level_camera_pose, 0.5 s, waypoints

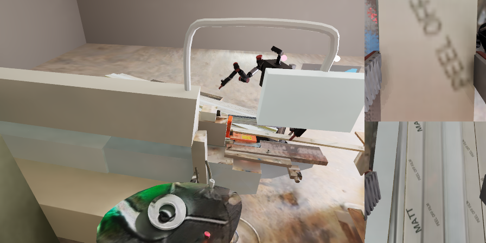R 451 1072 2373, -47 83 31, 57 1 82, 70. L 924 1148 1515, -36 93 10, 25 0 97, 58. Camera 1412, 0 55 84, 100 0 0
R613768843453583531557501582070 L731787629464593510525500597058

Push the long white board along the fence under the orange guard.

R613768843453582531557501582070 L777787609464593509523499597017
